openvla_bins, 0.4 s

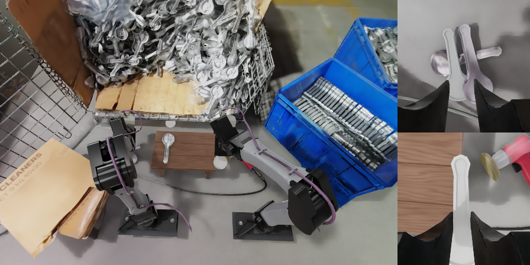R 89 74 886, -10 -1 100, 99 3 10, 21. L -347 58 1013, -29 -10 95, 95 4 30, 32. Camera 1006, 0 -51 -86

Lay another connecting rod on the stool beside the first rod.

111 120 138 127 129 128 0 128 128 128 128 128 128 90
